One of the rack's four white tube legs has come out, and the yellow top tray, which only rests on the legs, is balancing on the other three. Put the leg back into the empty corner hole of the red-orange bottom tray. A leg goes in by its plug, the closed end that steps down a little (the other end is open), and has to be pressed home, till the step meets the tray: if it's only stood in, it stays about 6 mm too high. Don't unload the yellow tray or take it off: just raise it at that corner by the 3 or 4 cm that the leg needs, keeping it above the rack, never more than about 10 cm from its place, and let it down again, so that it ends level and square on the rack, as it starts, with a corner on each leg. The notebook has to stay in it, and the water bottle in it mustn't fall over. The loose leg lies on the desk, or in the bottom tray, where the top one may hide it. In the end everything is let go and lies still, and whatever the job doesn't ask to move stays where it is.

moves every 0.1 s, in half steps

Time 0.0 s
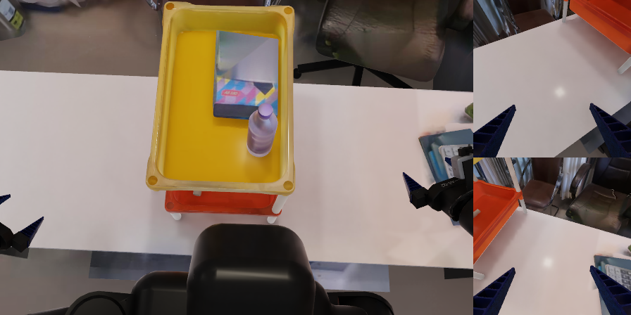C572 R607729320473560576594500533104e616696205 L375760303543558569585499448104e378667227

L499500501e500500497
L494500506501496501500e500504492
L486498511504490501500e500508483
L483498514506486500500e501514476
L479500521507484501500e501520470
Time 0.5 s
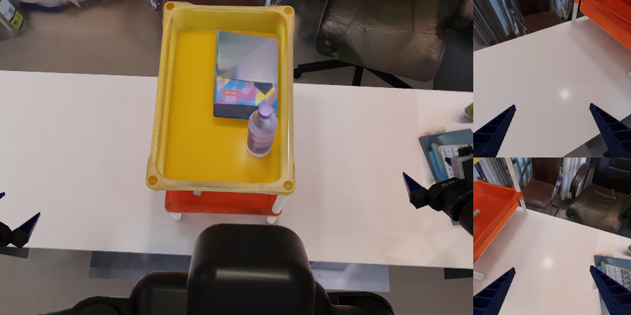C572 R607729320473560576594500533104e616696205 L371760306536557574589502455104e378670223

L480502528508480500500e500530466
L483504534511478497500e501540462
L487506538513476496500e503550463
L496510547514474491500e503562466
L507514555514474486500e504574473
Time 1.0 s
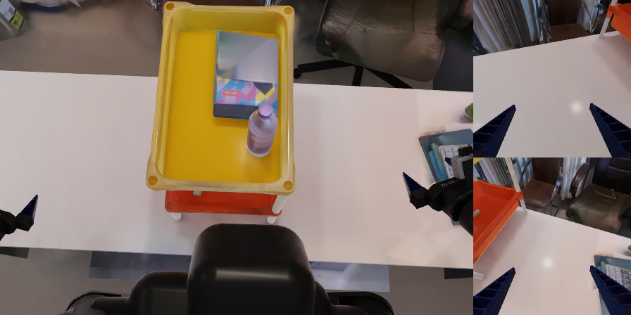C572 R607729320473560576594500533104e616696205 L366762315519548586597501477104e379682214

L520516565514476483500e506584483
L536516575515478482500e507592493
L553514583517480477500e511598506
L570510592515484473500e514600520
L587502600514488472500e519600532
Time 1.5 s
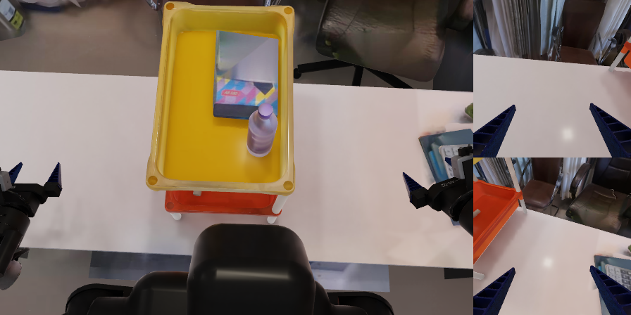C572 R607729320473560576594500533104e616696205 L378767336509534594599483496104e382707215

L601492603515490473500e523596545
L612482603515494473500e526590554
L619472598514498472500e529578562
L622462593513500473500e531570565
L621456583510502476500e534560565
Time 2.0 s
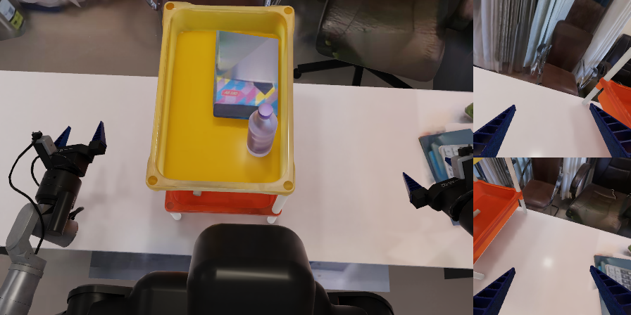C572 R607729320473560576594500533104e616696205 L406762361511521597592460499104e389728228

L613452570510504479500e531548562
L599452556508504483500e529536554
L582458542507504487500e524526547
L564466529506504491500e519518535
L537480517503504494500e511510520
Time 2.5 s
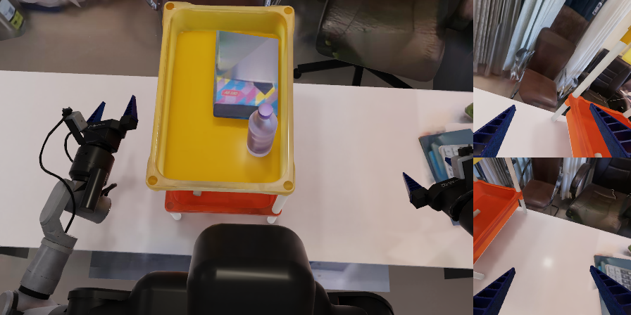C572 R607729320473560576594500533104e616696205 L427752373516514598586449493104e395736240

L516492507e504504507
hold
hold
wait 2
L508500500501500499495
L516500499500500497495
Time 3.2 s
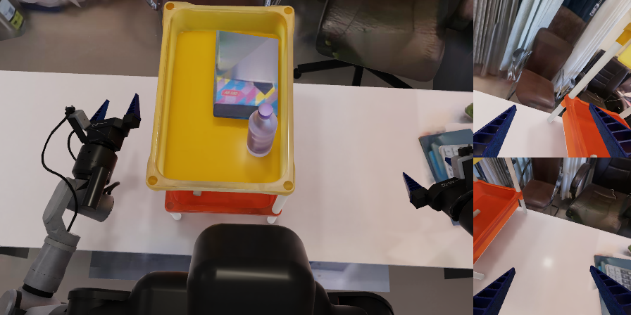C572 R607729320473560576594500533104e616696205 L429752373516513598585448493101e397738241

L547502496499504490474
L576502494501506484477
L598504493501508479463
L605506491500510477473
L600504490500510480486
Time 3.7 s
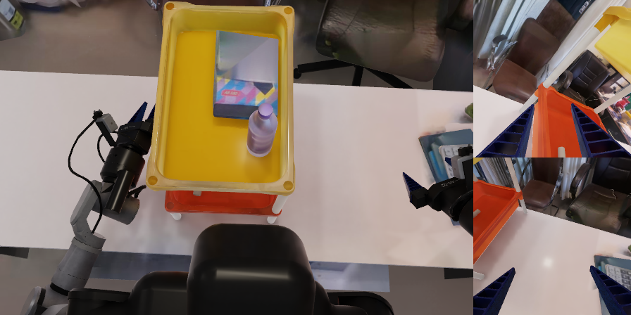C572 R607729320473560576594500533104e616696205 L451753371524510597575435488052e407745242

L595502490500508483500
L585502491500508483500
L578502493499508484500
L568506494499508487500
L565506494500508489500
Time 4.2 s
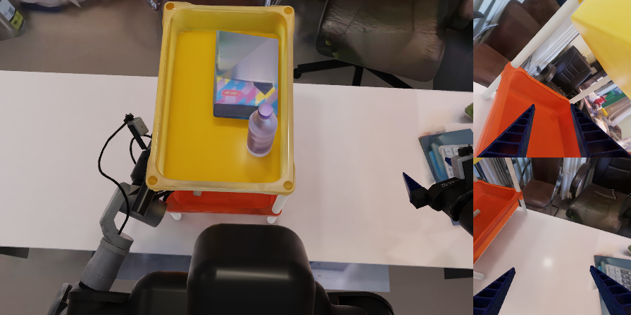C572 R607729320473560576594500533104e616696205 L472754369533506594564425483051e419751243

L559508494499506490500
L558506493497506492500
L554510494496506496500
L552516496494506500500
L548526497494506509500
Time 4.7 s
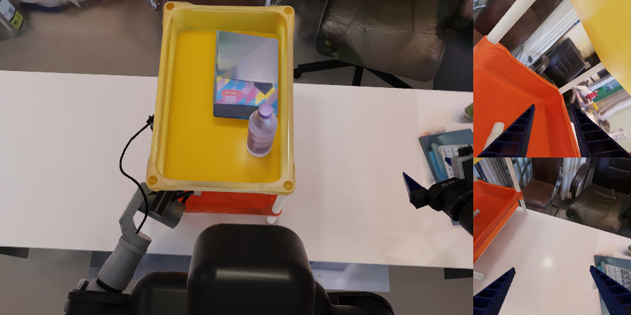C572 R607729320473560576594500533104e616696205 L486757368538508592560422482051e426753245

L544532498494504514500
L535538498496504521500
L531542500496504530500
L520546500497504537500
L514542500499504538500e494494528
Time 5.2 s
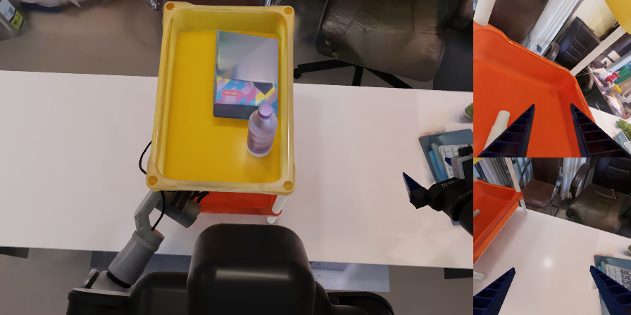C572 R607729320473560576594500533104e616696205 L494768367537521590577439483051e429753250

L504544501499502541500e490492530
L501540501500502542500
L494536500499502538500
L492532500497500534500
L490522501499500527500
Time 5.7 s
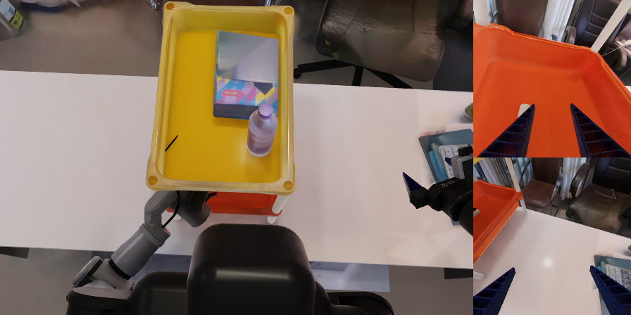C572 R607729320473560576594500533104e616696205 L493778368528534590593469483051e429752256

L496516499499500518500e492492520
L494510500499500513500e489492517
L497504500500502508500
hold
hold
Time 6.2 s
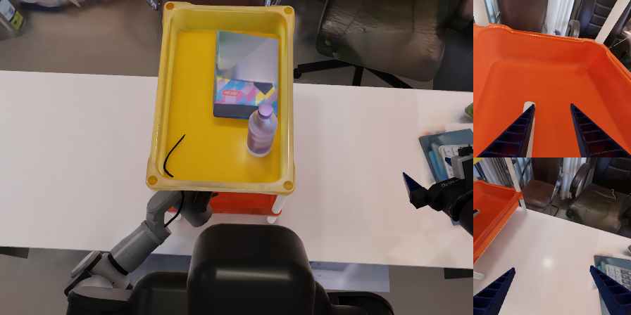C572 R607729320473560576594500533104e616696205 L492779368526537589595476482051e428751258

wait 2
L497502500500498503500
L497506500500498506500
L496514499497498514500
L487518499497496523500
L487518499497498525500
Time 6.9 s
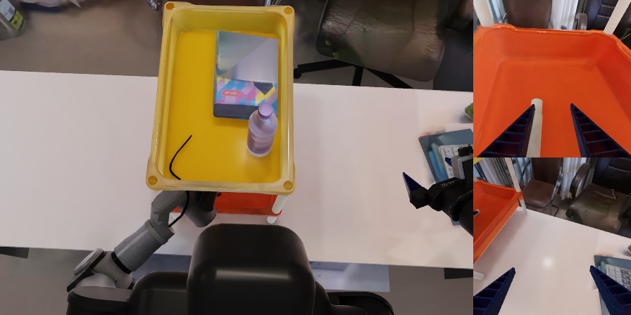C572 R607729320473560576594500533104e616696205 L490782367519541589598489484051e429750260

L486522497494498528500e502490527
L483522494493498530500e500488528
L482520493493498530500
L482522490492500525493
L486520489490502521493
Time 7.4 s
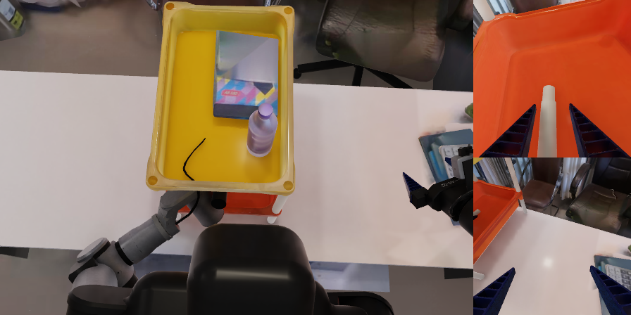C572 R607729320473560576594500533104e616696205 L485788365507550586598513485046e430749265

L484514490493502516494
L487510493494502511500
L493506496497500506488e492492514
L500500500500500500489e493492513
L500500500500500500464
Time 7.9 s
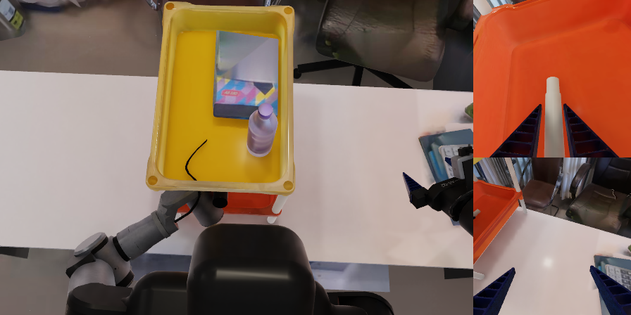C572 R607729320473560576594500533104e616696205 L483790364504553584597519483027e428747267

L500500500500500500468
L500500500500500500480
L500500500500500500480
L500500500500500500480
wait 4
L501498501500498497490
L503496500503498494490
L511484500507494482490
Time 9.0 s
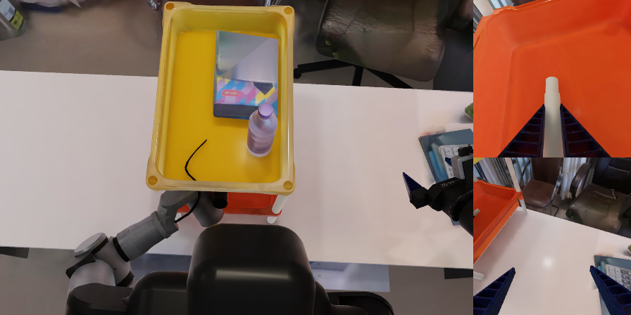C572 R607729320473560576594500533104e616696205 L484789364505552586598515485021e428748266

L517476500508492472490
L518470499510492465490
L516466499511492463490
L514466497510492462490
L513464499510490459490
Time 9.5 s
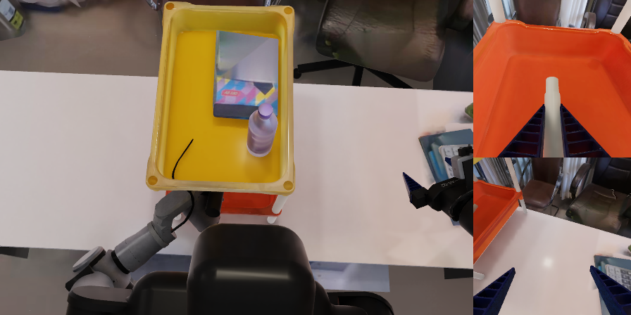C572 R607729320473560576594500533104e616696205 L489780364514540591598483493021e428750259

L508464497508490458490e493506476
L507464496507492456490e490504476
L503462497505494460490
L499466496504494462490
L499476496503494475490
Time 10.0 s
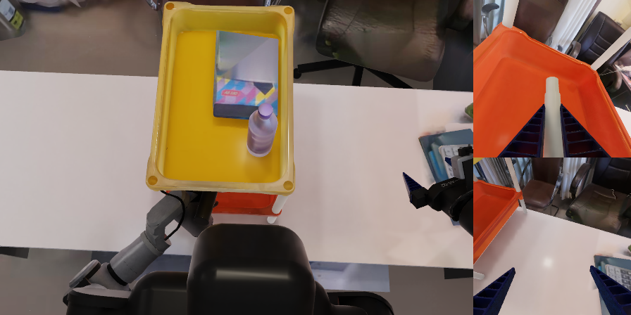C572 R607729320473560576594500533104e616696205 L490771364520529594586449497021e427752253

L497490497501496487490
L499494499501498493490
Le493496504
Le493496507
hold
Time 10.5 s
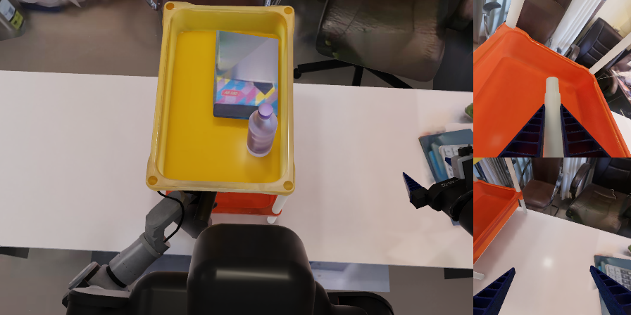C572 R607729320473560576594500533104e616696205 L490770363520527594584445498021e426752252

hold
hold
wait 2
L500496500500500497490
L500494500500500492490
L497482497501496476490
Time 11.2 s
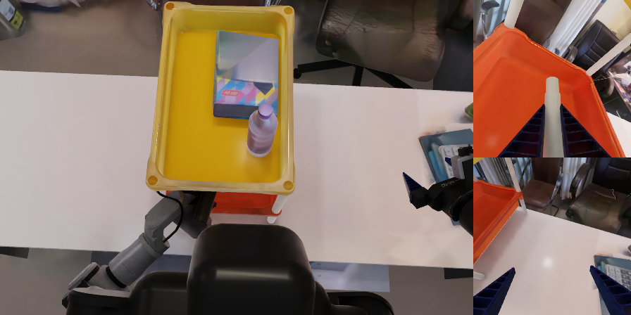C572 R607729320473560576594500533104e616696205 L490769363521526594580440498021e426752251

L493474496500492463490
L487464493500490455490
L480458492503490452490
L466460486501492453490e483500463
L456464482498492456490e473496465
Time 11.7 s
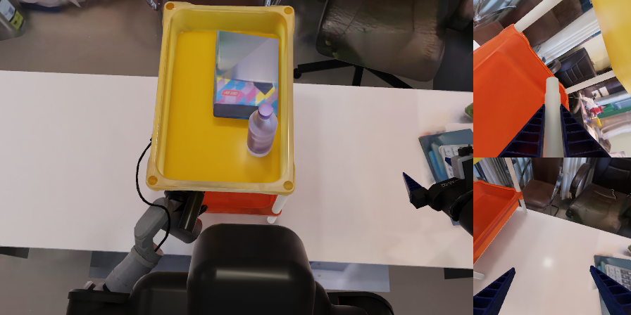C572 R607729320473560576594500533104e616696205 L485759361523516596548413503021e426753241

L446474478494492463490
L440486472489492466490
L435498475484490473490
L433506476480490477490
L433512473477492480490
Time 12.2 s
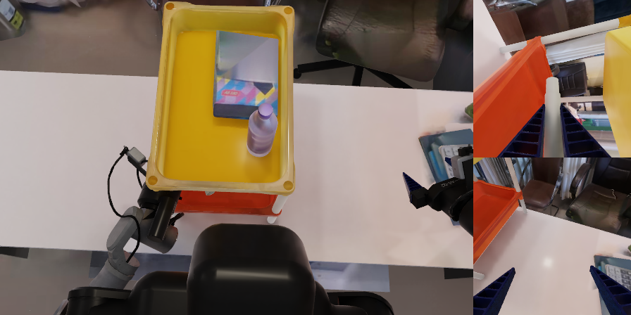C572 R607729320473560576594500533104e616696205 L469758354520524595522404519021e415750233

L435516472474492483490
L436520471470492482490
L439520468469492483490
L445524465465494487490
L453528459460496486490
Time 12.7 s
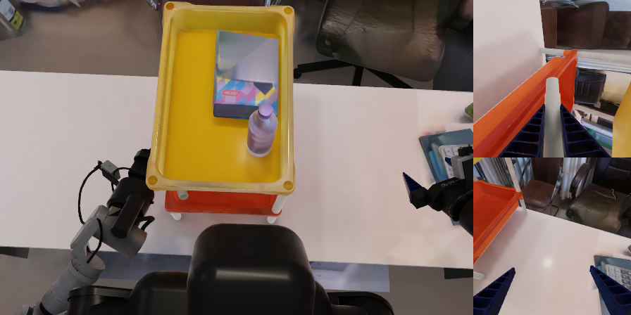C572 R607729320473560576594500533104e616696205 L454765344520550584505413550021e399739232

L460528455460496486490
L464530451459496487490
L470528445459498487490
L474524444458498489490
L479520439458498489490
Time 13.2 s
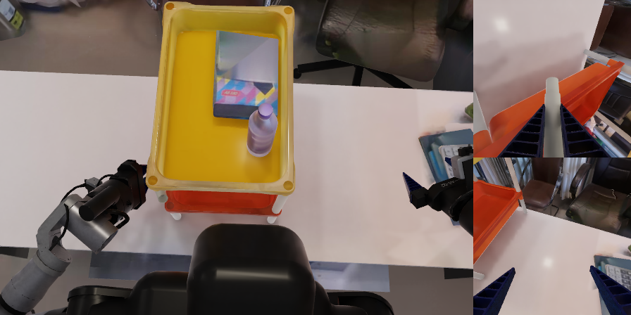C572 R607729320473560576594500533104e616696205 L447773329527576559494441580021e387726235

L481514439459496487490
L483510435458494489490
L484506434458494489490
L487500434456496487490
L488496432456494487490
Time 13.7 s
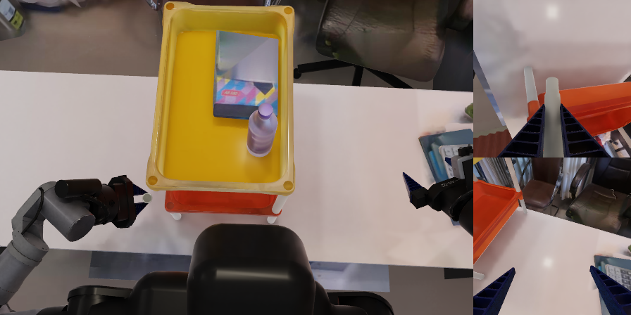C572 R607729320473560576594500533104e616696205 L444774310536590524485480597021e381716237

L490490442460494489490
L493490445463496489490
L493490459473496493490
L494492472480496494490
L497494483489498497490
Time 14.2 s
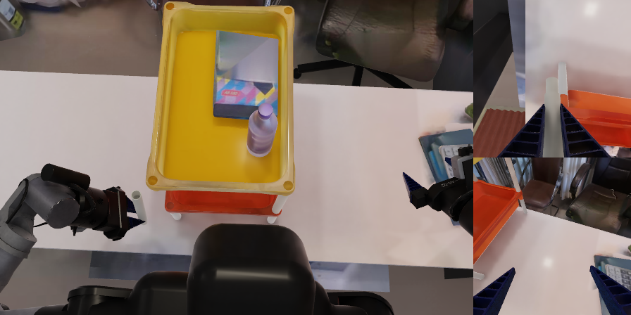C572 R607729320473560576594500533104e616696205 L443772298543590502482507598021e379712239

L497498494494498500490
hold
hold
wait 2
L507500501
L513500504
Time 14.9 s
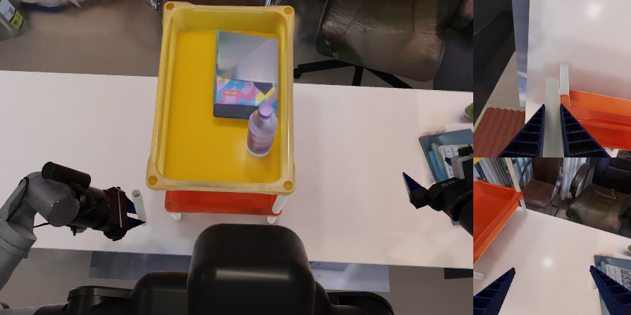C572 R607729320473560576594500533104e616696205 L444772298543590500481509598021e379712240

L525498508
L538498513
L541496513
L540496511
L528494508
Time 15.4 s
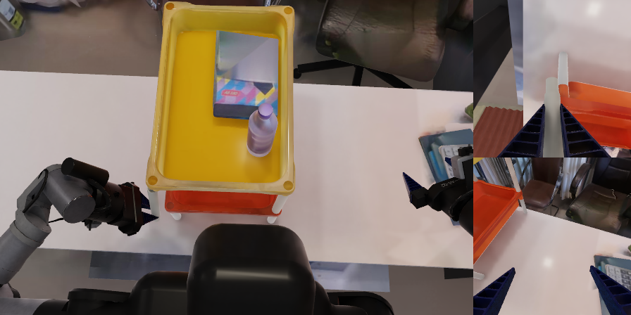C572 R607729320473560576594500533104e616696205 L452771300543590500481509598021e381714247

L518492504
L510490501
L506486500
L503480500
L500476503
